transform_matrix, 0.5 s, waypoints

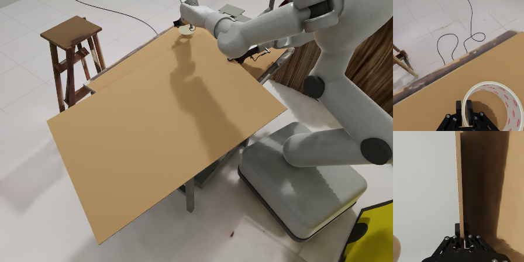R 312 277 86, 9 99 -15, 5 -15 -99, 5. L 702 312 72, 72 -11 -69, -16 -99 0, 8. Camera -532 996 913, 54 -34 -77, -54 -84 0
right matrix: 0.995 0.054 0.086 0.312 -0.077 -0.152 0.985 0.277 0.067 -0.987 -0.147 0.086; gripper: 0.005
left matrix: 0.676 -0.157 0.720 0.702 -0.111 -0.988 -0.112 0.312 0.728 -0.004 -0.685 0.072; gripper: 0.008

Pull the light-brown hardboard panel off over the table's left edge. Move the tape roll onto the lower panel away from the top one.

right matrix: 0.998 0.056 0.016 0.294 -0.007 -0.164 0.986 0.289 0.058 -0.985 -0.163 0.082; gripper: 0.001
left matrix: 0.680 -0.160 0.716 0.702 -0.112 -0.987 -0.114 0.311 0.725 -0.002 -0.689 0.057; gripper: 0.000
